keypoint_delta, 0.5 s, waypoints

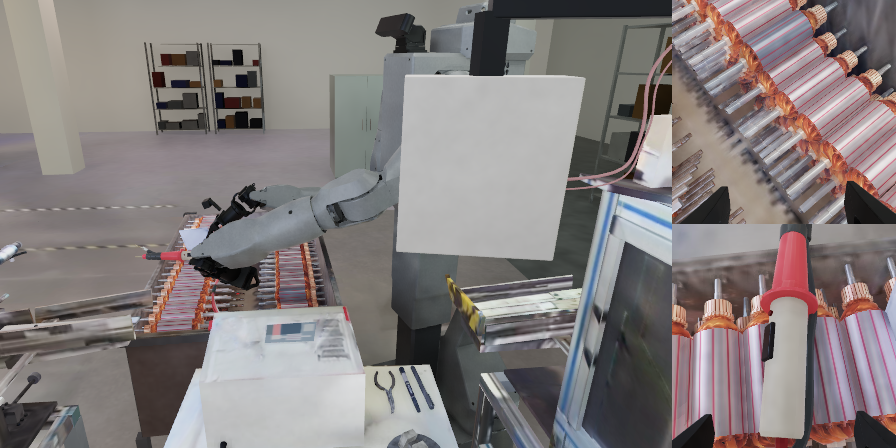R -438 583 1459, -72 69 -3, -2 2 100, 67. L -256 612 1187, 36 66 66, 86 4 -51, 54. Camera 747, 0 34 94, 100 0 0

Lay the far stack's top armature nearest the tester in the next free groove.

R500500500500500495500500504 L463493418429493560418516478
